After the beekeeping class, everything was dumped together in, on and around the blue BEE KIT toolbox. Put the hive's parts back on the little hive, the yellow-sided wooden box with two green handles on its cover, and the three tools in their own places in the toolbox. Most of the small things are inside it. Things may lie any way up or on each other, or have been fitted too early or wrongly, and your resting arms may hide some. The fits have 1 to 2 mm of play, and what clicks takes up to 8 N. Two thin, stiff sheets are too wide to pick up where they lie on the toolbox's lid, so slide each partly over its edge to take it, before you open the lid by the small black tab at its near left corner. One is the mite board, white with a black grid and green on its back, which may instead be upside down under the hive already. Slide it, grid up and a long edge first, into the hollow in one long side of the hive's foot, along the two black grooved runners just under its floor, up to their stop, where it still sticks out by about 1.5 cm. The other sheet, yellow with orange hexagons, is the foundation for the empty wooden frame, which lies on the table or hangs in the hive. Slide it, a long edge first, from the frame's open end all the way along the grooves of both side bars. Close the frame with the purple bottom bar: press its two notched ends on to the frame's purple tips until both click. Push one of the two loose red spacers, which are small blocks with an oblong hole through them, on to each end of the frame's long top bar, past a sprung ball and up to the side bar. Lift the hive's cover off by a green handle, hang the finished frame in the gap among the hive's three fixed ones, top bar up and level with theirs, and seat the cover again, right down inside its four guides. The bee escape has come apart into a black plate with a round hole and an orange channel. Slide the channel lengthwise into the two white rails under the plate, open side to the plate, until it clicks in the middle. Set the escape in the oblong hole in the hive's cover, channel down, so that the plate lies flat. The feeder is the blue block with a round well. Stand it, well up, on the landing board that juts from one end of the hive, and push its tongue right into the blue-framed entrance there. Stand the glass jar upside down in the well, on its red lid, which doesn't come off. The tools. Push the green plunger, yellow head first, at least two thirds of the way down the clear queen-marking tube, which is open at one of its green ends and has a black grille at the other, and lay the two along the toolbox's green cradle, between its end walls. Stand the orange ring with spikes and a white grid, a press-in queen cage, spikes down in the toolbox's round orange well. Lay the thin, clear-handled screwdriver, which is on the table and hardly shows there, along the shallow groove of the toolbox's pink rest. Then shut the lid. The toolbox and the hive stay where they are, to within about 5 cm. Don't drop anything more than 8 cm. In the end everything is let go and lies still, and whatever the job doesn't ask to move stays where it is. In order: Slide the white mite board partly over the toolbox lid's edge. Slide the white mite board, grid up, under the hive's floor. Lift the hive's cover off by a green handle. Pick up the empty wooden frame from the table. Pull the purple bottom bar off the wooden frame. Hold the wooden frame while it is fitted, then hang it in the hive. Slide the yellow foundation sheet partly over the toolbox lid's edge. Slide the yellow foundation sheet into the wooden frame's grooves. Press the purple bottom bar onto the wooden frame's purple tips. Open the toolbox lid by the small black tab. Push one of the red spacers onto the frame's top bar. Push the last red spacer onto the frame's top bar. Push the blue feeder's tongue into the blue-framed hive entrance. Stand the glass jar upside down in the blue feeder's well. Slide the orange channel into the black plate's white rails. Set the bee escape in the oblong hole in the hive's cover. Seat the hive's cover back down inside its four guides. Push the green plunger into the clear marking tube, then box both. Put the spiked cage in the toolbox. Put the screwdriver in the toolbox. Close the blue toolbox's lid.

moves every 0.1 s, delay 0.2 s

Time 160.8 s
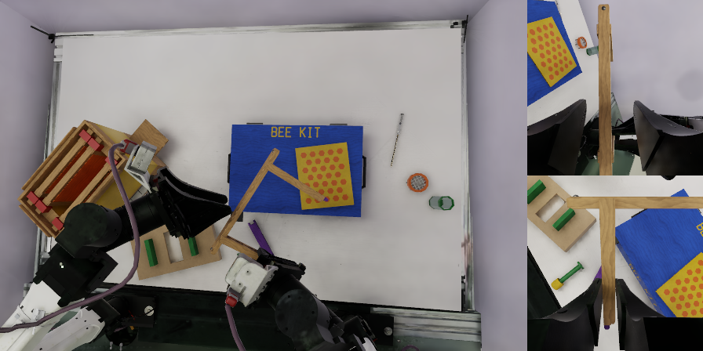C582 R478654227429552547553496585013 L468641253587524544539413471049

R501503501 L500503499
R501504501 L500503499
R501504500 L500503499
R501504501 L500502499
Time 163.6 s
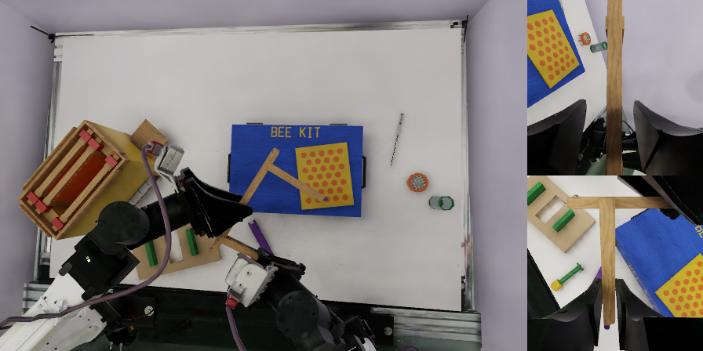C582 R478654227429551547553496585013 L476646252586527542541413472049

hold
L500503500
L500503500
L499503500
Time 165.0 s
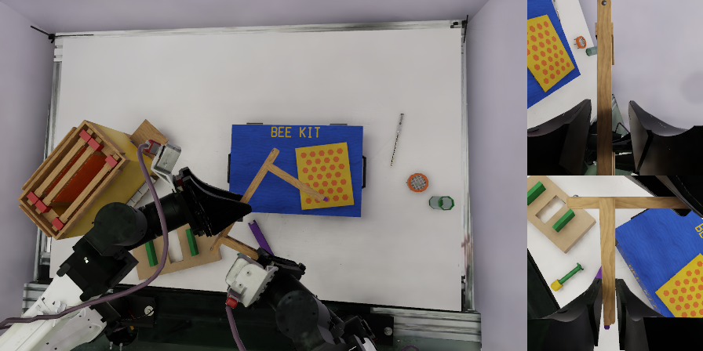C582 R478654227429551548553496584013 L476645253586525544540413471027

L500501499500500500487
L500500500500500500487
R500500499500500500526
R500500499500500500526
R500500499500500500524
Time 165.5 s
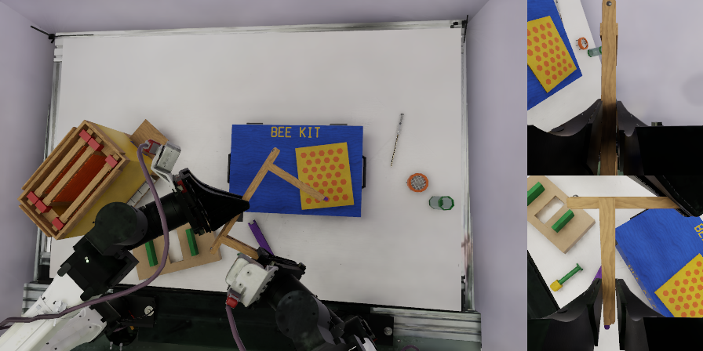C582 R478654228429551548554496584013 L476645253586526544540413472014

hold
hold
hold
hold
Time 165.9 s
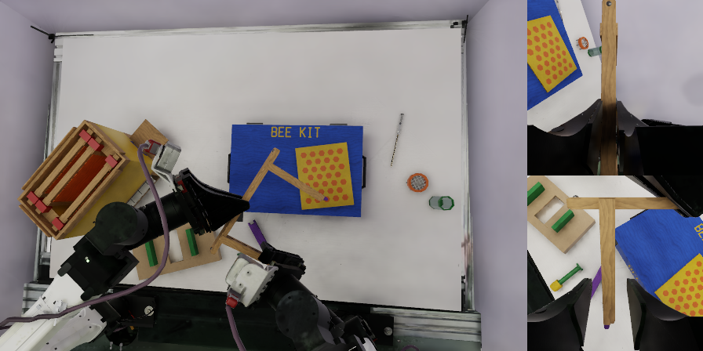C582 R478654228429551548554496584038 L476645253586526544541413472014

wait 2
R502498499
R504495498
R507490496
R508486493
R508485493
R507481492
R507483492
R506483492
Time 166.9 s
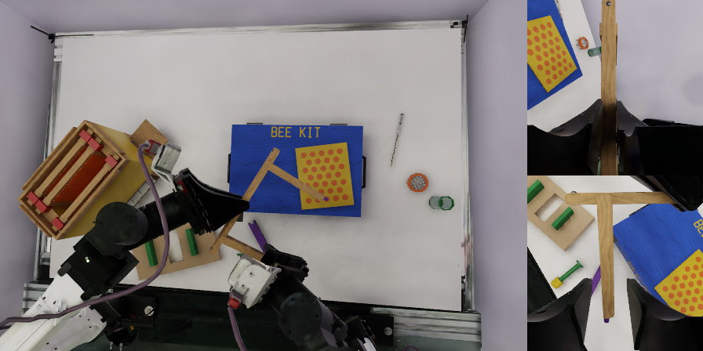C582 R480653227430552548555496584038 L476645253586526544541413472014

R506484492
R506484492
R506484491501497500500
R504485492501497500500
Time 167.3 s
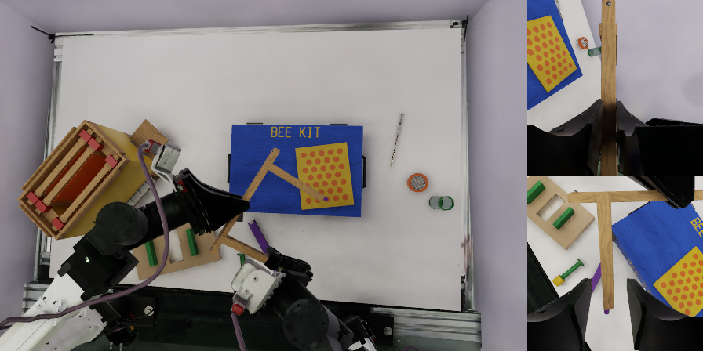C582 R481650226430552548555497583038 L476645253586526544541413472014

R502488493501497500500
R501492495
R501494496
R500494497
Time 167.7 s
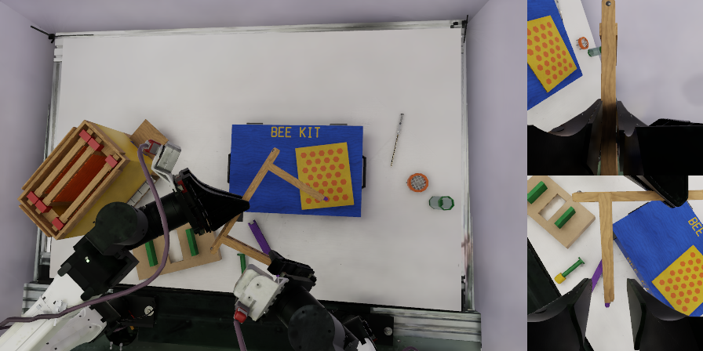C582 R483648225430552548555497583038 L476645253586526544541413472014

R500493497
R500493498
R500496498
hold
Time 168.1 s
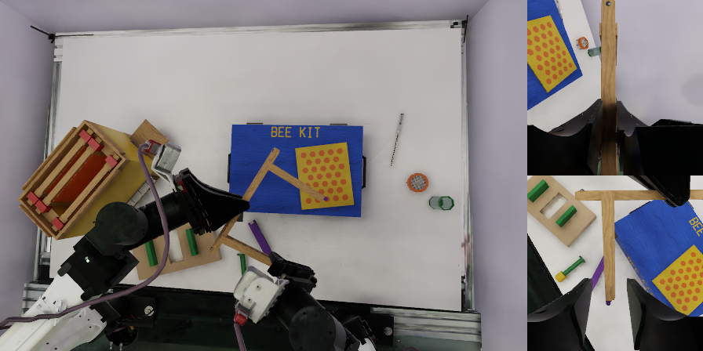C582 R483647224429552548554496584038 L476645253586526544541413472014

hold
hold
hold
hold
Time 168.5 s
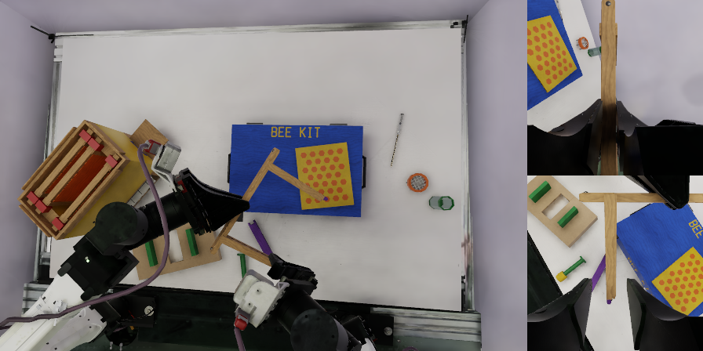C582 R483646224429552547553496585038 L476645253586526544541413472014

R501500504499501499540 L495499499
R504498508499502498540 L490499497501500502490
R510495516499505497540 L480499493501500504490
R516491521499507496515 L472499487502501506490
R523489526498508494510 L462491481502501505490
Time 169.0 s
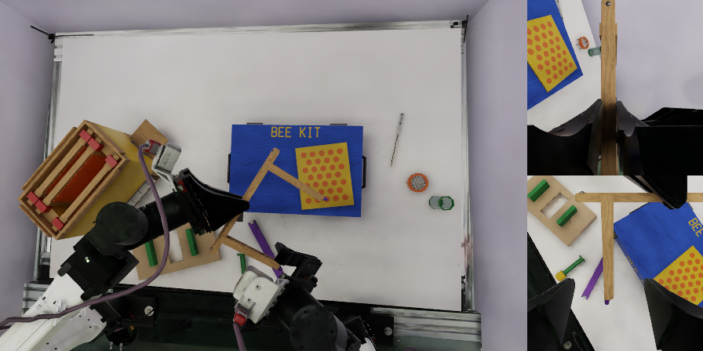C582 R483646225430553547554496584078 L476646253586527544541413472014

R527489528497509493500 L458487475502501504490
R522494521497506494500 L467493477500502504490
R523500518496505493500 L471493474499503502490
R524502518495504493500 L473494472497503502490
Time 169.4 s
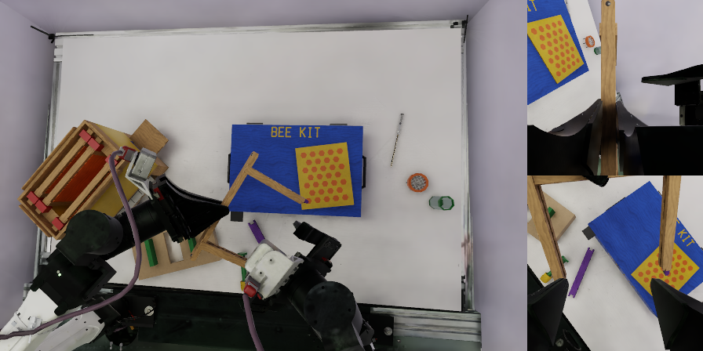C582 R490642235438557554563495578090 L466641250584528546544415471014

R525501520495504493500 L472495471496502501490
R522508522494502492500 L472488466497502499490
R517515518493499491500 L473485463498503498490
R515519517493497490500 L474486461497503497490
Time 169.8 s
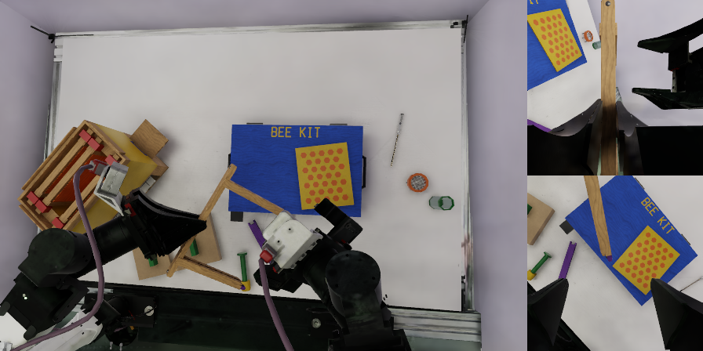C582 R498641243445562556567493574090 L458635244584528546544415471014

R511514511495497493500 L481495470496502498490
R508521512494495491500 L489504481495502499490
R505528513494492490500 L496512491494502501490
R504531514494491489500 L500518498494502502490
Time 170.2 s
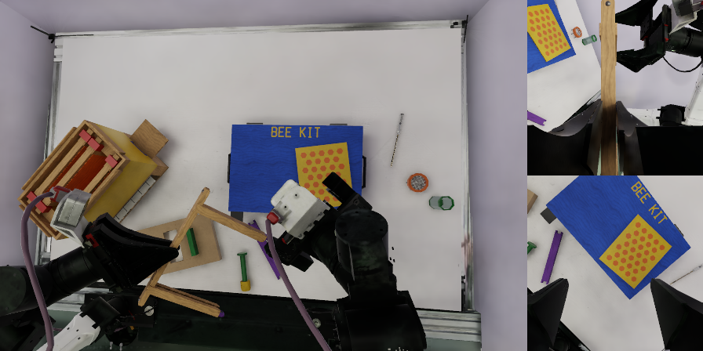C582 R503646249450570550566493575090 L451626235586522546540414468014

R504539515492490488500 L500517499495501502490
R505541514492488487500 L500516499495501502490
R505539511493489488500 L500515500496501502490
R503542511492486487500 L500512499496501501490
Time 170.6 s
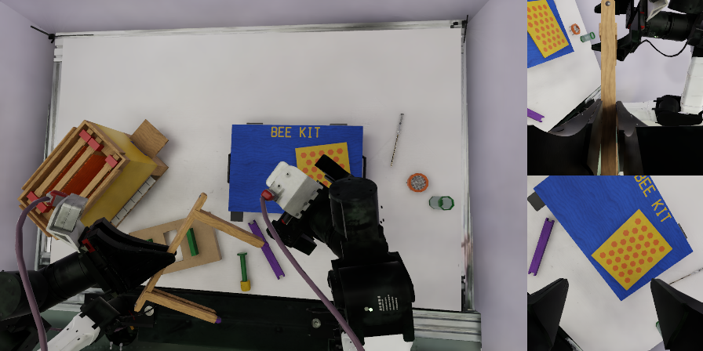C582 R503655254452577541559494581090 L451627234586523545539414469014

R500543511492484487500 L500507500
R500536507493486489500 L500503500
R495535507494483489500
R490530506497480489500
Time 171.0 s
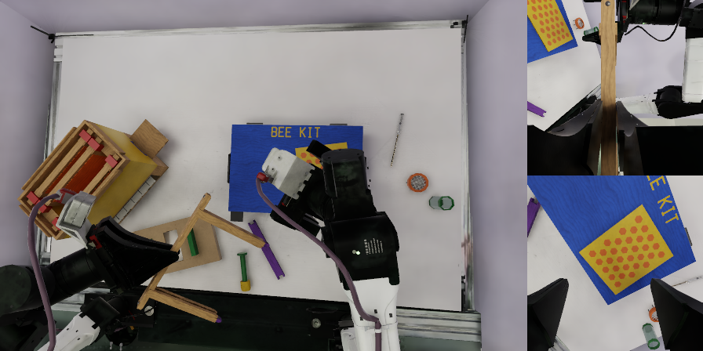C582 R504667259455585529548495588090 L450630233586526544541413472014

R484529507497476490500
R480532508497474490500
R481531506497475491500
R484527503497477491500
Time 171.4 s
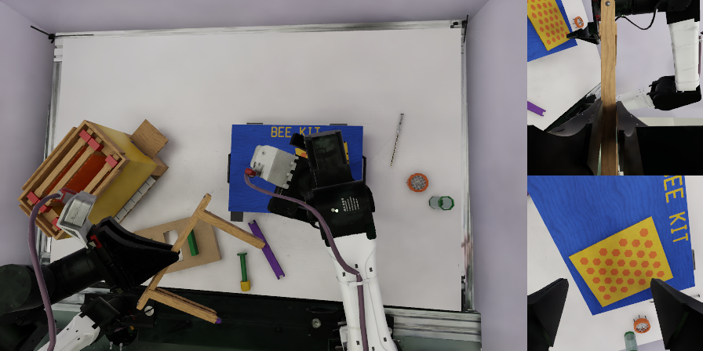C582 R501676262458589519533496594090 L450630233586526544540413472014

R487522500498480492500
R493513498499486494500
R495511496498489495500
R496509496498490496500
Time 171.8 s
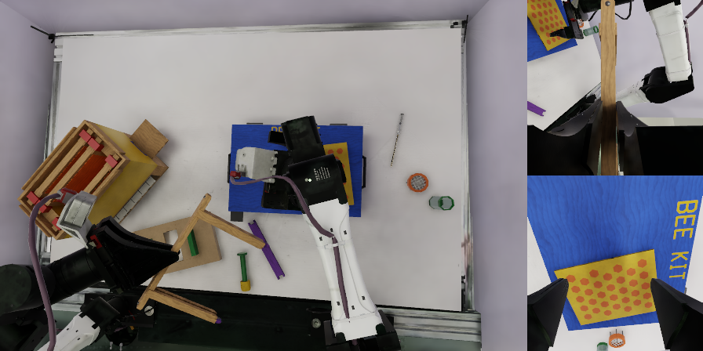C582 R494686266460592507509497600090 L450630233586526544540413472014

R495511496497491496500
R494513494496491495500
R495512493496492495500
R495509494497492496500
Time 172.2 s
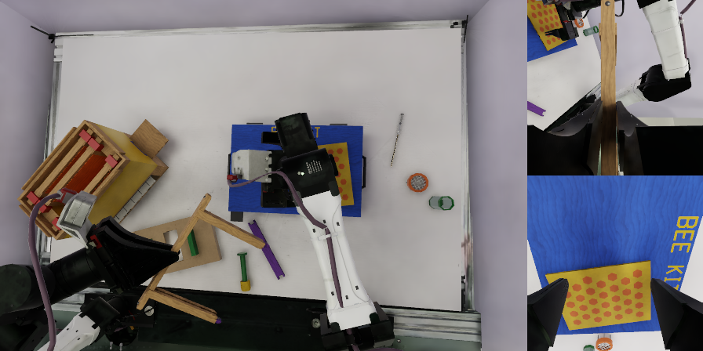C582 R492688268461592504500496600090 L450630233586526544540413472014

R496509494497493496500
R497508494497493496500
R499506493497495496500
R500504492497497496500
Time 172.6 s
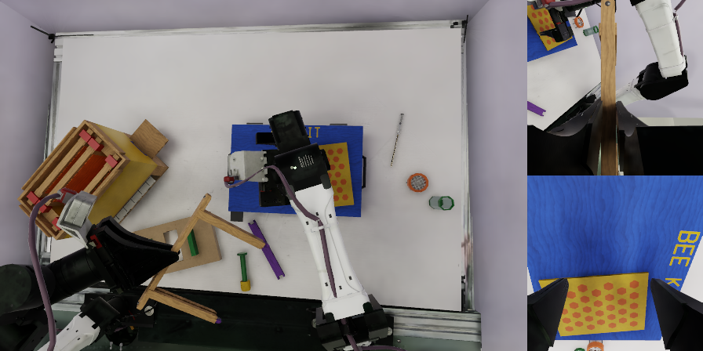C582 R490691269462593501493496600090 L450630233586526544540413472014

R502502491497498497500
R502502491497498497500
R501502491497498497500
R501502492497499497500
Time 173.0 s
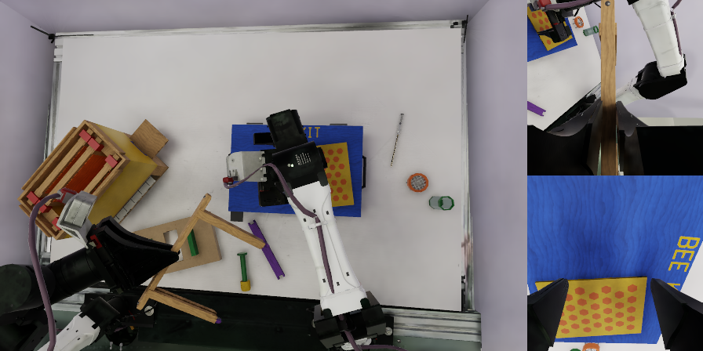C582 R490692269463593500491496600090 L450630233586526544540413472014

R501501494498500498500
R501501497
hold
hold
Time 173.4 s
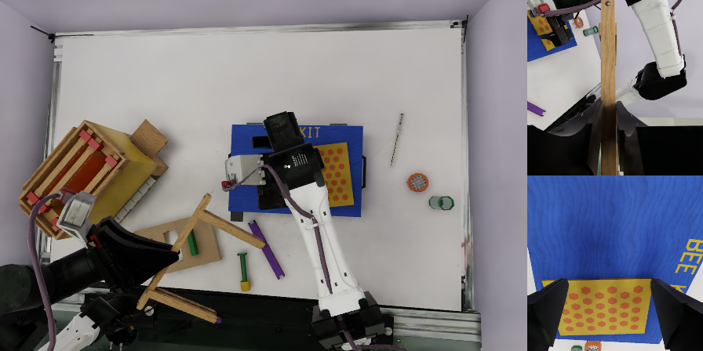C582 R490692267465594497489499599090 L451630233586526544540413472014

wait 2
R500504500
R500507500
R500512500
R500515499
R500516501500500500500
R499514502
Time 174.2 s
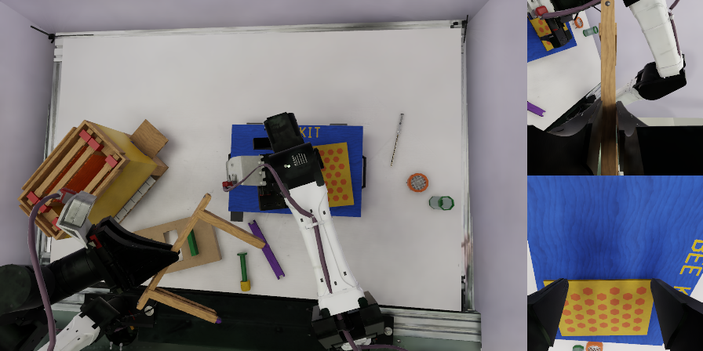C582 R490694266466594496489500599090 L451630233586526544540413472014

R499512503
R499512503
R499509503
R499507503
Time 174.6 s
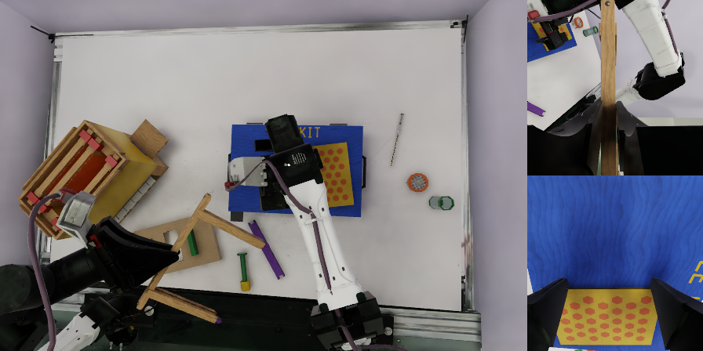C582 R490698265466594495489502599090 L451630233586526544540413472014

R503506503
R506504503
R510503506501503500500
R513502509501506500500
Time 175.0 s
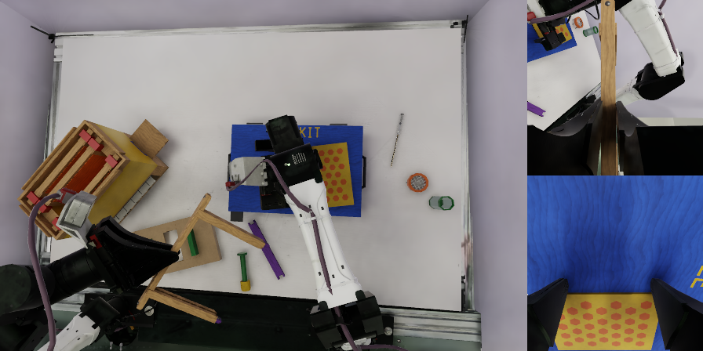C582 R490699266466594495489501599090 L451630233586526544540413472014

R516502512501510500500
R519502516501514500500
R519502519501518500500
R516502519501519501500
R515502520501520501500
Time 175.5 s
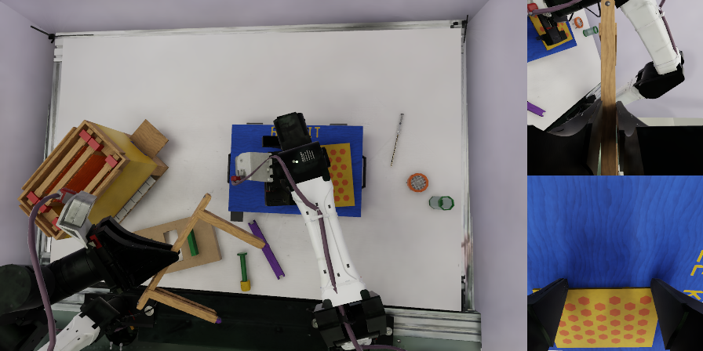C582 R494699268466594498496501600090 L451630233586526544540413472014

R517502521501521501500
R518502521501521500500
R519502521502521500500
R518502519502520500500
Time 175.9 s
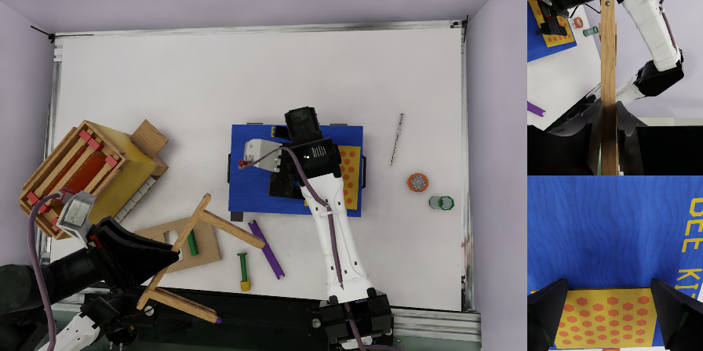C582 R498699271465594503512501599090 L451630233586526544540413472014

R517502517502519500500
R515502515501517500500
R510502512501512500500
R510502511501511500500
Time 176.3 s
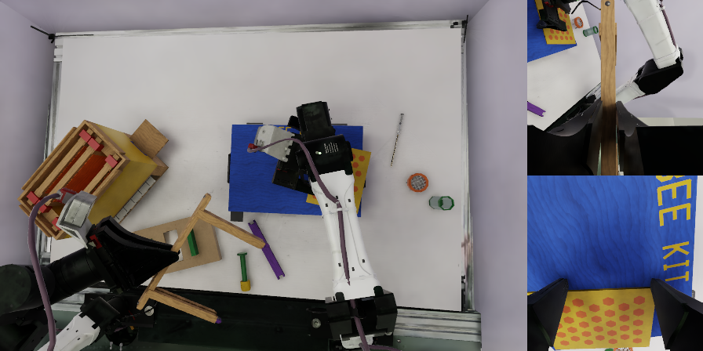C582 R502699274467594508527501596090 L451630233586526544540413472014

R511502511502511500500
R513501513502512500500
R514502513502512500500
R511502510501509500500
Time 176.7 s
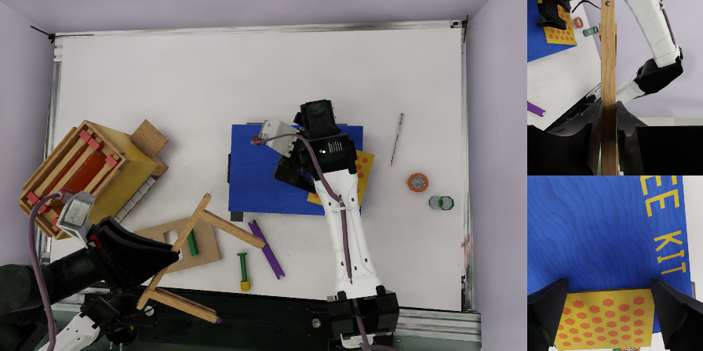C582 R504699276468594511536501593090 L451630233586526544540413472014

R507502509502507500500
R505502508502505500500
R505502508502504500500
R505502507502503500500
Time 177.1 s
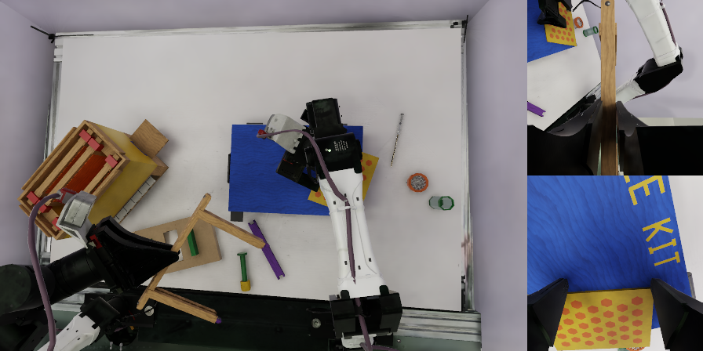C582 R506699277468594513542501591090 L451630233586526544540413472014

R505502507502503500500
R504502506
R502502504
R500502502
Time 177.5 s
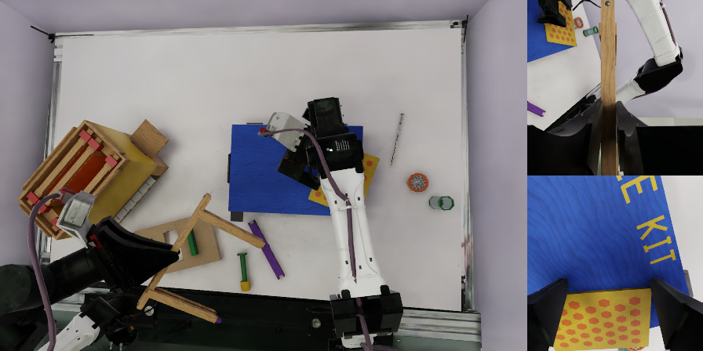C582 R506699277469594514543501590090 L451630233586526544540413472014

hold
hold
hold
hold
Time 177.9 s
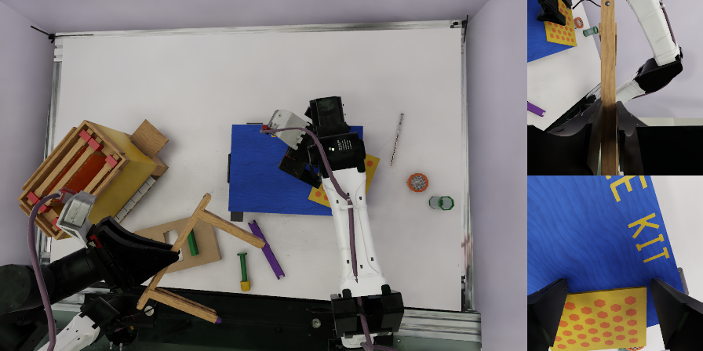C582 R507699279469594516545499589090 L451630233586526544540413472014

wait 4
R496499501501499500500
R492497503502498500500
R490489504502498501500
R489482505503498501500
R489475502503502501475
R491469496502505501474
R497471487500513500481
R502472482499518500500
R506474477499524499500
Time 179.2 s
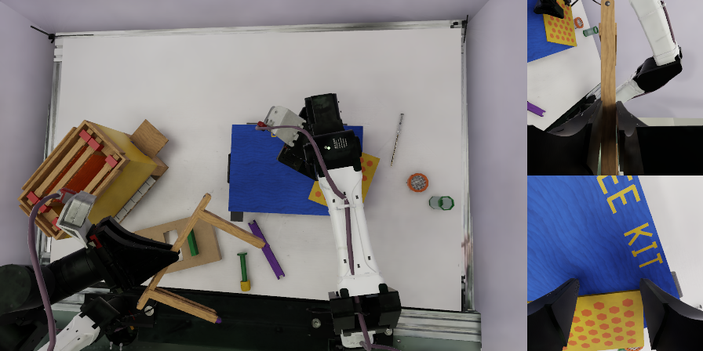C582 R505698280469593518547499588065 L451630233586526544540413472014

R507475473499527499500
R507477473500529499500
R506479477501530500500
R506482479501530500500
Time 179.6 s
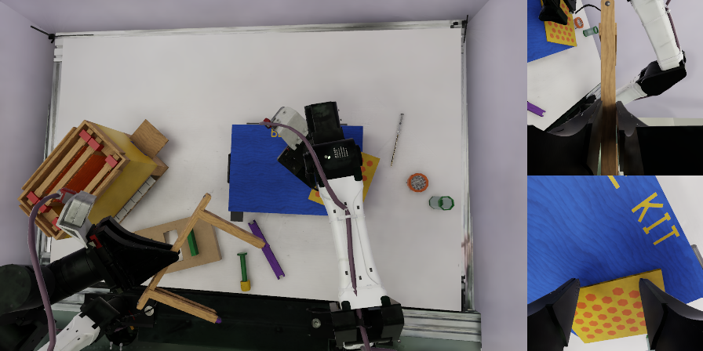C582 R507696274475595518564503576065 L451630233586526544540413472014

R507482480501531500500
R507483480502531499500
R507483480502531499500
R507483479502531499500
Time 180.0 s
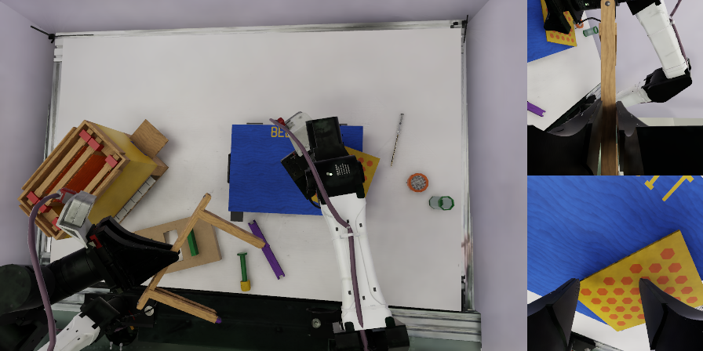C582 R509696267482596520583504556065 L451630233586526544540413472014

R507483480502531499500
R507484479501531499500
R508485479501531499500
R508485478501531498500
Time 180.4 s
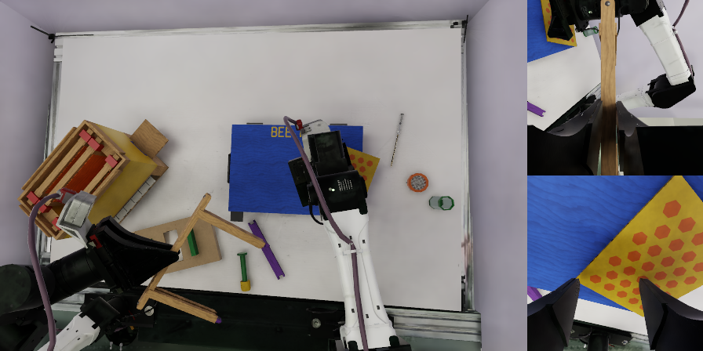C582 R511696260489597520595504530065 L451630233586526544540413472014

R509486476500531498500
R510486476500529498500
R509487477499526498500
R509488479499523498500
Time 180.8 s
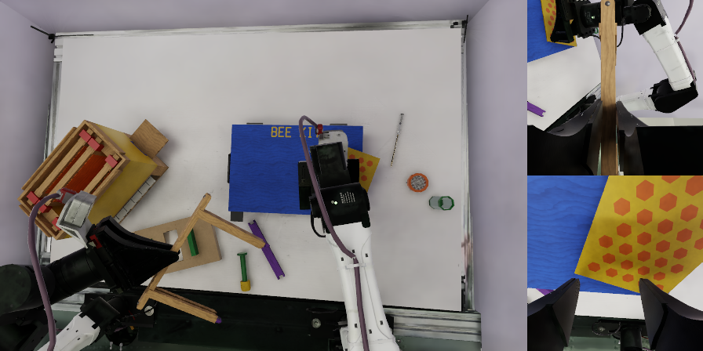C582 R513696254496598520600504502065 L451630233586526544540413472014

R508488484500517498500
R508488485500514498500
R508488486501513498500
R509487485501513497500
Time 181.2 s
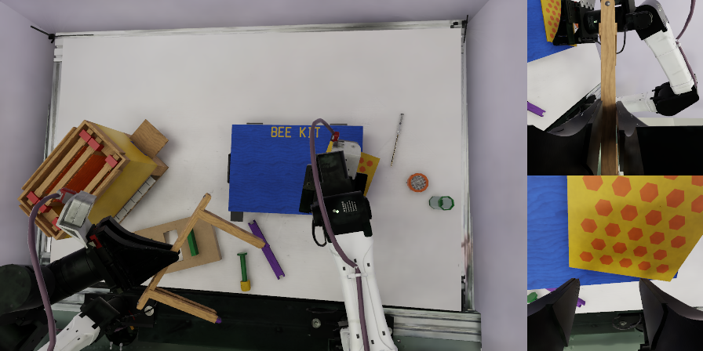C582 R514696250500598518598503482065 L451630233586526544540413472014

R509488484500513497500
R509487484500513497500
R508488487500510497500
R508488489501507497500
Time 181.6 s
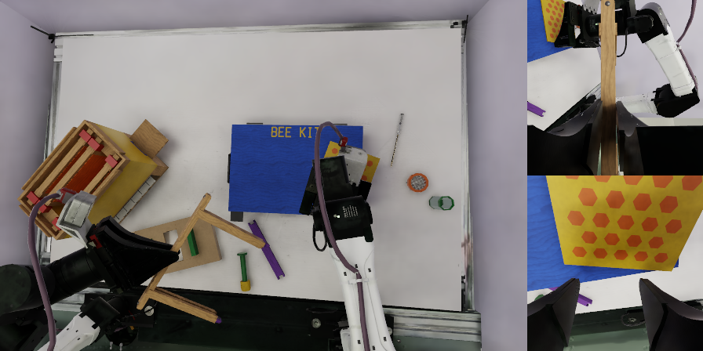C582 R514696248502599517596502473065 L451630233586526544540413472014

R507488492501504498500
R507488492502502498500
R506488493502501498500
R506488493502501498500
